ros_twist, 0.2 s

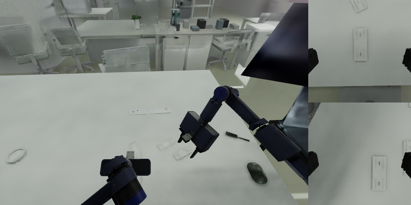R 623 -135 166, -20 36 -91, 88 48 0, 82. L 525 93 174, 41 1 -91, 1 -100 0, 82. Base. Camera 253 1 742, 76 1 -64, 1 -100 -1

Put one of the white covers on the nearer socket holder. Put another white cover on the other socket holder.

right_twist: {linear: {x: 0.000, y: 0.000, z: 0.000}, angular: {x: 0.00, y: 0.00, z: 0.00}}
right_gripper: {position: 0.082}
left_twist: {linear: {x: 0.000, y: 0.000, z: 0.000}, angular: {x: 0.00, y: 0.00, z: 0.00}}
left_gripper: {position: 0.082}
cmd_vel: {linear: {x: 0.049, y: 0.005}, angular: {z: 0.00}}
